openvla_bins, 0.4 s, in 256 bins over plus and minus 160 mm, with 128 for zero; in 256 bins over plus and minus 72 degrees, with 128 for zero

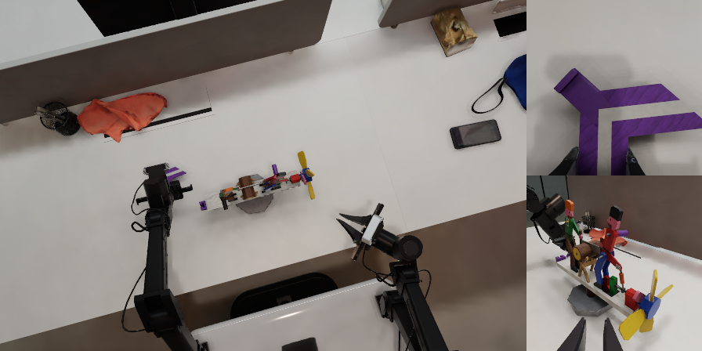R 219 119 1144, -87 -47 14, 49 -86 14, 14. L -310 32 1324, -15 -36 92, 97 -23 7, 32. Camera 1353, 0 -16 -99

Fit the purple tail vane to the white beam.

128 128 128 128 128 128 43 128 128 128 128 128 128 0
